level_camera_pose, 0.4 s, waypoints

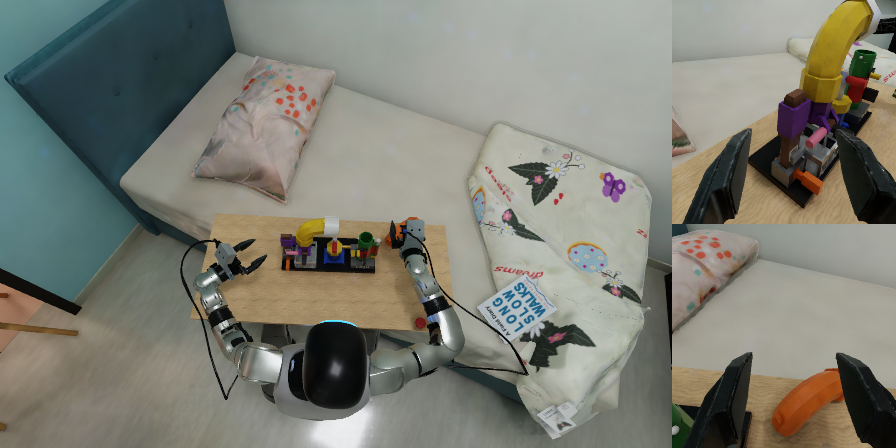R 219 936 522, -7 20 98, 100 1 7, 60. L -209 964 447, 78 0 63, 63 0 -78, 60. Camera 1226, 2 87 48, 100 -2 0
R555734380493520598600501507060 L448741362578500563563500422060

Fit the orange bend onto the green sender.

R563759379509551586577551461060 L448741362578500563563500422061
